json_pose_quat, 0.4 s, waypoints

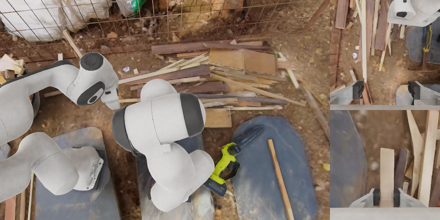R 313 -160 70, 9 -10 -99, 96 28 6, 22. L 332 91 278, 0 1 -100, -94 -35 0, 77. Camera 80 -170 1098, 22 3 -97, 12 -99 0
{"right": {"position": [0.313, -0.160, 0.070], "rotation": [0.068, 0.600, 0.797, -0.011], "gripper": 0.022}, "left": {"position": [0.332, 0.091, 0.278], "rotation": [0.003, -0.821, 0.572, 0.002], "gripper": 0.077}}

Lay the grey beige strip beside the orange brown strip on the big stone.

{"right": {"position": [0.318, -0.307, 0.111], "rotation": [0.050, 0.685, 0.727, -0.018], "gripper": 0.000}, "left": {"rotation": [0.004, -0.820, 0.572, 0.003], "gripper": 0.078}}
